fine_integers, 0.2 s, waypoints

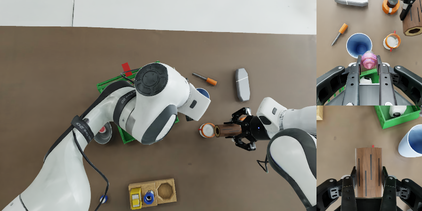R 480 -265 150, -4 45 -89, 100 8 0, 45. L 570 -136 180, 3 -42 -91, -99 -16 5, 30. Camera 449 0 875, 16 -2 -99, 2 -100 2
47975,-26544,15042,-18676,-20304,-4522,4519,57027,-13570,18003,21450,-17974,4230,3026

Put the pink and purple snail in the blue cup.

47975,-26544,15042,-18675,-20299,-4509,480,60356,-17023,14233,21173,-19351,3801,0
